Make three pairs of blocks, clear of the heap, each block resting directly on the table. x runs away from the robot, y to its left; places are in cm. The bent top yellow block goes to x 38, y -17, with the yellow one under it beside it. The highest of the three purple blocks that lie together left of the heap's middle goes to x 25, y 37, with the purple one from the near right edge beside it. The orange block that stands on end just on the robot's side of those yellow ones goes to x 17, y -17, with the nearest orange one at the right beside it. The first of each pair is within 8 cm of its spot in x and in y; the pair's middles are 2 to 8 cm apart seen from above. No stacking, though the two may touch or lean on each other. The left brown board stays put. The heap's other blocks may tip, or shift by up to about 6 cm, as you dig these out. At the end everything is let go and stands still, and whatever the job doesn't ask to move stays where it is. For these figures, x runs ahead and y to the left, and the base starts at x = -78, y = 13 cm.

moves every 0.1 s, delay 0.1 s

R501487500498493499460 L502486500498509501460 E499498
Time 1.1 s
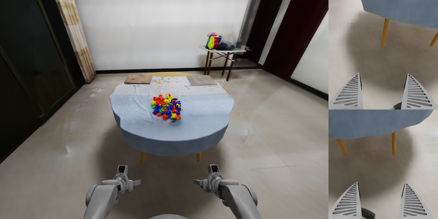C536 R560709353499584554600501499120e551607232 L445711353499585552600501500119e434606233 E500536

R502474500496486498460 L504473500496518502460
R508456502495477495460 L501455500495528505460
R511445502494471494486 L499444500494534507484
R516439504493469493494 L496439502493537508492
R517438505493469493500 L495438503493537507500
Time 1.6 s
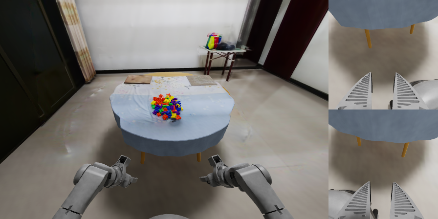C536 R559692351485589543594500534060e573605238 L451693351516590541591503458060e413598244 E500536

R520438506494469492500 L492437507494537508500
R521437506494468492500 L492437510495537508500
R523436507494467492500 L493436517496537507500
R524434511495466492500 L496435522496537507500
R524437512498467489500 L497437529499536510500
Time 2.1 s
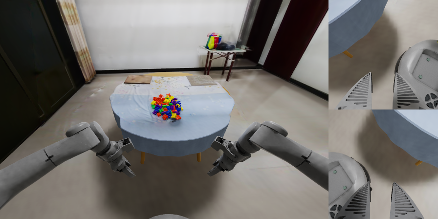C536 R562666346475596515559502581060e610584261 L454668347526596510544498410060e389565274 E500536

R524440516501467487500 L502437534503535511500
R519445514502466488500e517448529 L509441533504535511500e514440548
R516448511501466489500e514444526 L512447529503536511500e521426550
R513457513502475492500 L509451531504529509500e521431540
R510462518504482494500 L507455533505523507500e521443529
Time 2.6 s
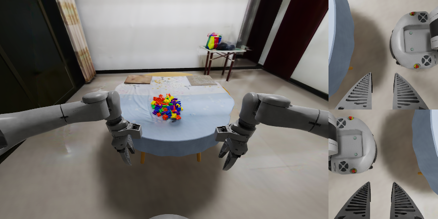C536 R570645344490599498505503600060e622559276 L456648353510599496487497401060e394539297 E500536

R505478512503491497500 L506470524504512503500
R500485510503497500500 L505485513503504501500
R499495503 L502497502
hold
hold
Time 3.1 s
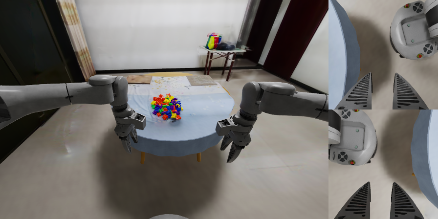C536 R572638348494600500494500600060e623550280 L458638360505600499472500404060e399527304 E500536

hold
B505500501
B510499502
B515499502
B519498503
B521498503
B522498503
B522497504
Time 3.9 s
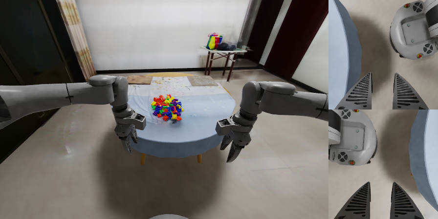C536 R574639348494600500493500600060e626550280 L460639360505600499473500404060e401527303 E500536

B522497504
B522496504
B522496503
B522496503
B522496503
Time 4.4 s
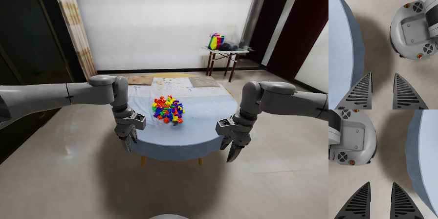C536 R572638349494600500492500600060e624550281 L457639360505600499473500404060e399527303 E500536

B522496504
B522496504
B522496504
B522496504
B522496504
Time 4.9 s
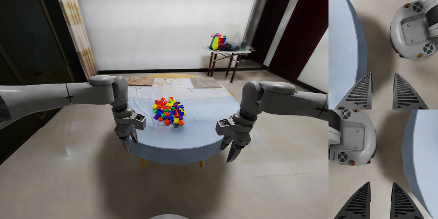C535 R571639344494600500496500600060e621551274 L457640359505600499470500405060e397528304 E500536

B522496503
B522496503
B522496504
B522496504
B522497504
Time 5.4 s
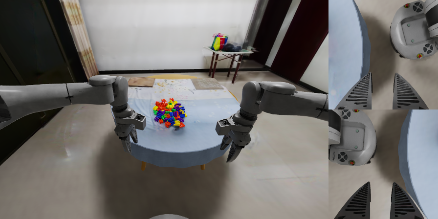C536 R570638351494600500492500600060e621549283 L455638362505600499473500404060e397526305 E500536

B522497504
B522497503
B522496503
B522496504
B522496504
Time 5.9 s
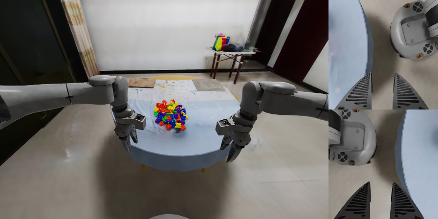C536 R574638349494600500493500600060e625550281 L459639361505600499472500404060e401527304 E500536

B522496504
B522496504
B522496503
B522496503
B522496503
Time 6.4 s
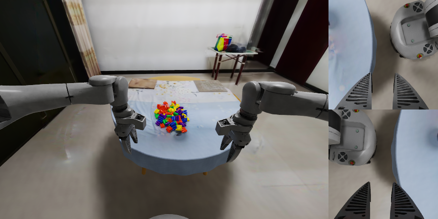C536 R574640347494600500493500600060e626551280 L460640359505600499473500404060e402528302 E500536

B522496504
B522496504
B522496504
B522496503
B522496503
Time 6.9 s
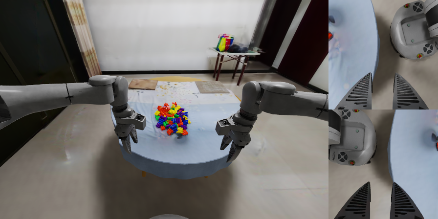C535 R576640346494600500492500600060e628551278 L461640357505600499473500404060e403528300 E500536

B522496504
B522496504
B522496504
B522496504
B522496504
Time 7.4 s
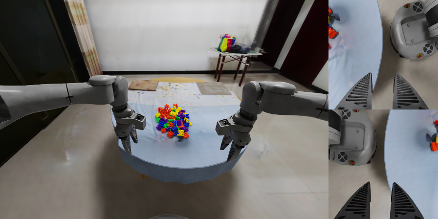C535 R574638350494600500492500600060e626549283 L460638361505600499473500404060e402526304 E500536

B522496503
B522496503
B522496503
B522496504
B522496504
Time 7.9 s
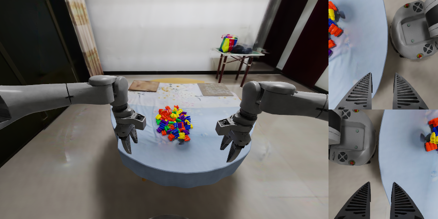C536 R574637350494600500493500600060e625548282 L460637362505600499472500404060e401525305 E500536

B522496504
B522496504
B522496504
B522496503
B522496503
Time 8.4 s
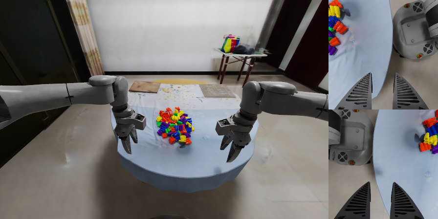C536 R573639345494600500493500600060e625551277 L459640356505600499473500404060e401528300 E500536

B522496504
B522496504
B522496504
B522496503
B521496503
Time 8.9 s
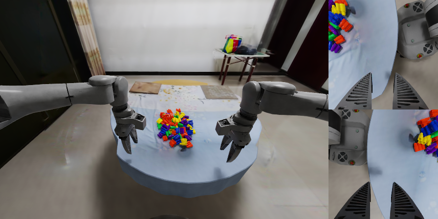C536 R572634345494600500493500600060e623546277 L457634357505600499472500404060e399522300 E500536

B521496504
B521496504
B522497504
B522497504
B522497503
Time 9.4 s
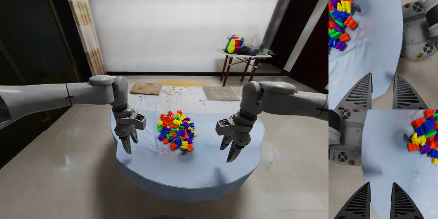C536 R572639349494600500493500600060e624551281 L458640361505600499472500404060e400528304 E500536

B522497503
B522497503
B522497504
B522497504
B522497504
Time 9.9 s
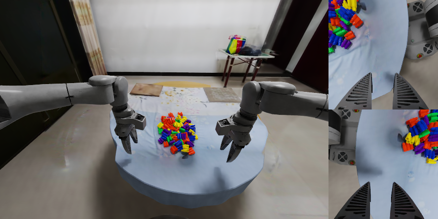C535 R573639350494600500492500600060e626551282 L459640360505600499473500404060e401528303 E500536

B522497504
B522497504
B522497503
B522497503
B522498504
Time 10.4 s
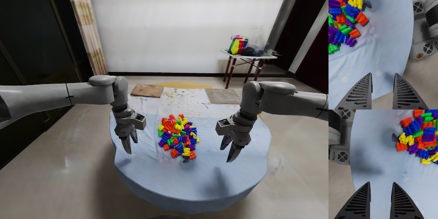C536 R576638353494600500491500600060e628550286 L461639363505600499474500403060e404527305 E500536

B522498504
B522498504
B522498504
B522498503
B522498503
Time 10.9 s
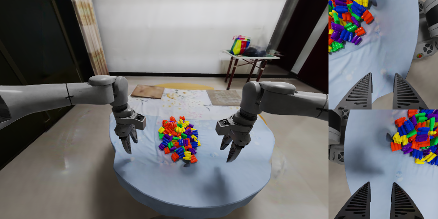C536 R572640348494600500492500600060e624551281 L457640359505600499473500404060e399528302 E500536

B522498503
B522499504
B522499504
B522499504
B522499504
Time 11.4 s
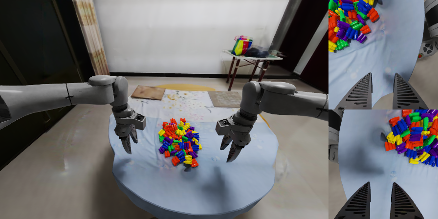C535 R570637346494600500492500600060e622549279 L455638357505600499473500404060e397526300 E500536

B523499504
B523500503
B523500503
B518501502
B512501502
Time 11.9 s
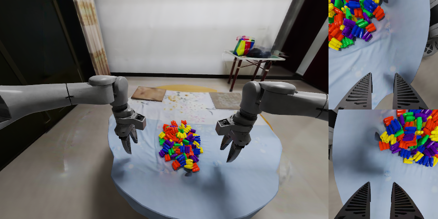C536 R578636348494600500493500600060e629548279 L463637359505600499473500404060e405525302 E500536

B508501501
hold
hold
hold
hold
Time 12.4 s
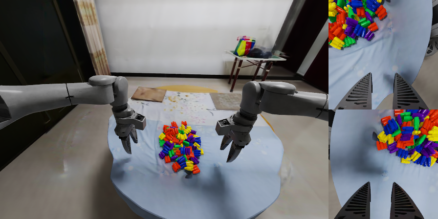C536 R569635344494600500494500600060e619547277 L455636357505600499471500404060e396524301 E500536

hold
R491501509500500500487
R482501519500500500487
R470502532500500499494
R463502540e467497546
R457500545501499500500
R456498546
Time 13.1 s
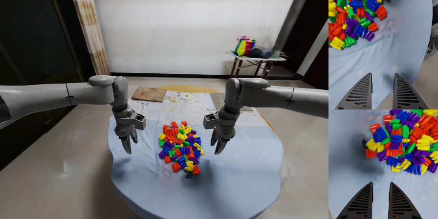C536 R558637357494600500494500600046e609548290 L455636357505600499471500404060e396524301 E500536

R456501543501498500500
R455502542e450492537
R456502542e446489534
R455497547
R463499536
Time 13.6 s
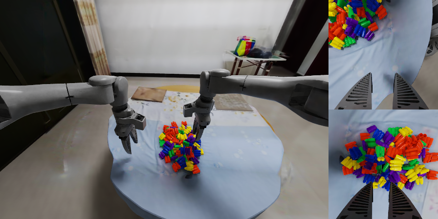C536 R538637380494600501493499600046e588546308 L455636357505600499471500404060e396524301 E500536

R471502522500498500500
R485502510e479494507
R494501502e494493503
R500498502
hold
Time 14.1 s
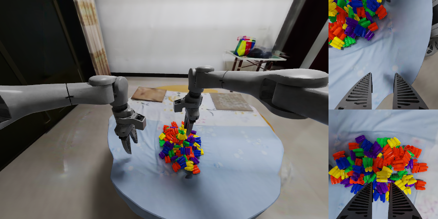C536 R529638388494600501492498600046e573545313 L455636357505600499471500404060e396524301 E500536

hold
hold
R500510500
R499518500
R498525497
R498526496499499500500e495505499
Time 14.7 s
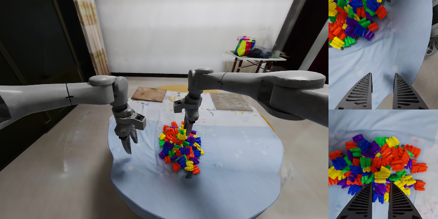C536 R529641389494600502492498600046e571546313 L455636357505600499471500404060e396524301 E500536

R499521497e496501500
R499510502
R499507502
R499509499
R500508497
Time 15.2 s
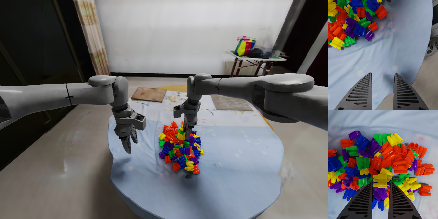C536 R528648389493600502491498600046e569548313 L455636357505600499471500404060e396524301 E500536

R500505497
R501504497500500499460
R501504497500500499460
R501503498500500500468
R502503498499500500468
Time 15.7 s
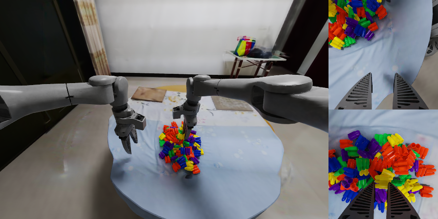C536 R528649389494600502491498600034e569548313 L455636357505600499471500404060e396524301 E500536

R501502498499500500468
R500493498
R499485498
R501474502e509477505
R501468504e509472506
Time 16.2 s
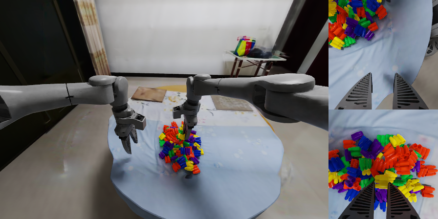C536 R528647387494600500490500600034e570547313 L455636357505600499471500404060e396524301 E500536

R501473509
R501486507
R501496502
R501497501
R501497502
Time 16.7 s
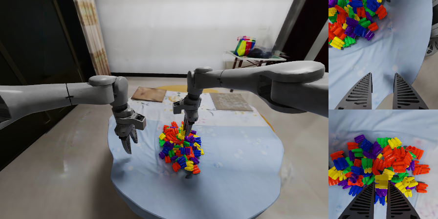C536 R528641388494600501490499600034e572541314 L455636357505600499471500404060e396524301 E500536

R501498502
hold
hold
hold
R509501503502507503490 L513502503502500497486
R520502507503514506490 L527503506505500494486
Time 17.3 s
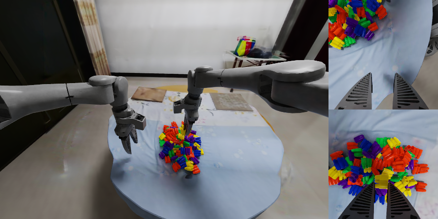C536 R528640388493600502492498600034e574541314 L456636358505600500471501404056e396524301 E500536

R539503513505524511490 L545505508508499491493
R551507515506531514490 L556507510510499489500e506507505
R562510515506536515490 L560508509510500488500e508511506
R563511514506536515490 L559505512511500489500
R564513512506535515490 L560507511510499489500
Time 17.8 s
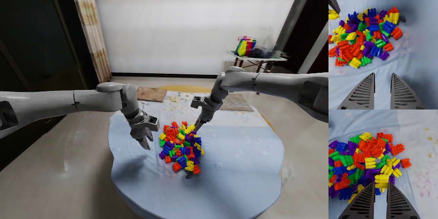C536 R547640397475595520539490591034e594545304 L480638364522596516474522406044e398529303 E500536

R563515510505535515490 L560510507509499488500
R562517509504535514490 L549509505508500490500
R560517509505535514490 L537508501505500493500
R553518507505531513490 L520504500502500497500
R548521505504526511490e511523470 L507501500
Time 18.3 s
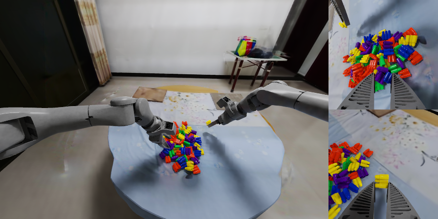C536 R573642406471583549586500551034e609555287 L503641368536588529479538410044e402539305 E500536

R544526505501514506490e499520487 Le499505498
R542535503499505501490 Le498505498
R531529505 L499502499
R519523505
R510519502
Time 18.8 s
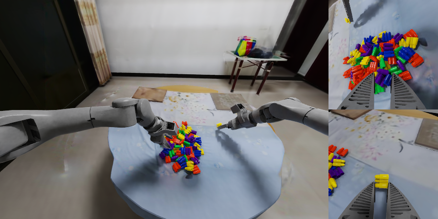C536 R592652410474579556593506535034e609562283 L504641368537588530480539410044e403541305 E500536

R506516500
R503510498
R502506498
R501504498499499499520
R502504498499499499520
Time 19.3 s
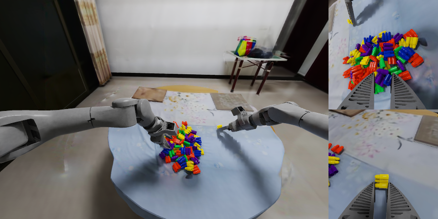C536 R593657410474579556593506535034e607564284 L504641368537588529480539410044e403541305 E500536

R502502499500500499519
R503501500
R502501499
hold
hold
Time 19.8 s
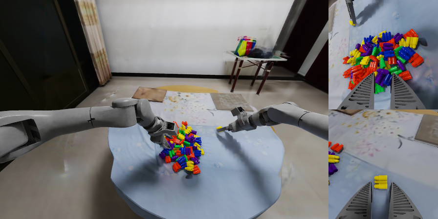C536 R593657410474579555593505536052e607563284 L504641368537588530480539410044e403541305 E500536

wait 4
R503492495 L504509503501503500500
R505484490 L507517506501505500500
R506475487 L511522505500506499500
R507470487 L512521506500504499500
R506465489 L510518504
R505461493 L509513501
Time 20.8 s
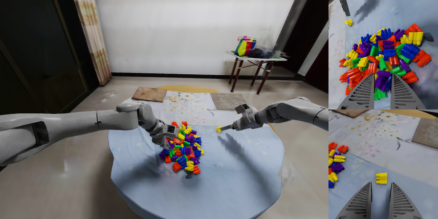C536 R596648404475580555593505536052e614559279 L506649372538588528475539412044e406544306 E500536

R503474497 L508510500
R502488500 L507509500
R499496501 L505506500
R497496502 L504502499
R497497502 L503501498500501500460
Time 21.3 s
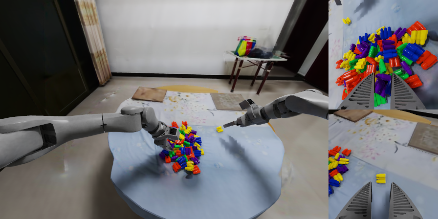C536 R597640403475580555593505536052e617555276 L508653373538588528475539412044e409546307 E500536

R498498501 L502501498500501500460
L502501498500501500466
L501501499500501500466
L501500499500501500466
L501493500
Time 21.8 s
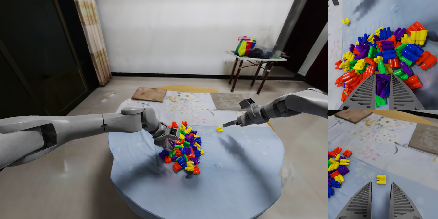C536 R597639403475579555593505535052e617555276 L509653373539588528474539412035e409546307 E500536

L501486500
L500476500
L499470501
L499469501
L499471501
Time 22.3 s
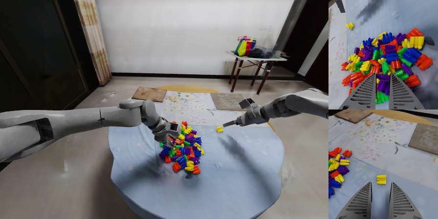C536 R597639403475579555593505535052e617555276 L509644372539588528473539412035e408542307 E500536

L499482500
L499493500
hold
hold
hold
hold
